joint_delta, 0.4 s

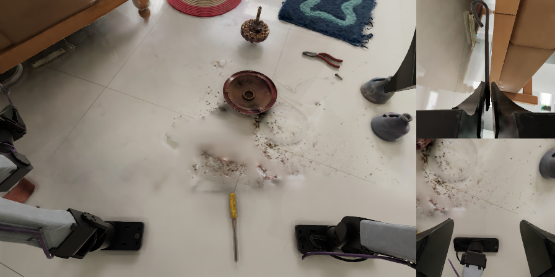R joints -11 86 110 -87 -6 -10, 276 -353 306, 47 1 -88, 1 -100 -1, 87. L joints 55 109 37 63 18 -89, 336 634 113, 79 58 -17, 11 13 99, 8. Camera 42 23 580, 40 2 -91, 2 -100 -1

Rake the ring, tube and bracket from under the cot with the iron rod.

L499520499519498504492
